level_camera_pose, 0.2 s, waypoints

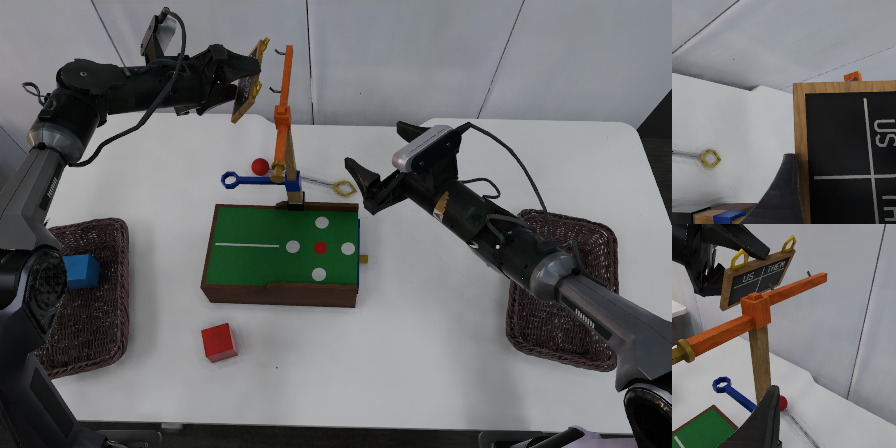R 65 549 427, -63 17 76, 77 0 64, 94. L -142 526 538, 74 41 53, 56 -82 -15, 71. Camera 884, 1 88 48, 100 -1 0
R516637357437517576577500564094 L465631385574541553556418485071

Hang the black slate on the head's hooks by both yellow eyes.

R516637357437517576577500564095 L462638390577538551547412494030
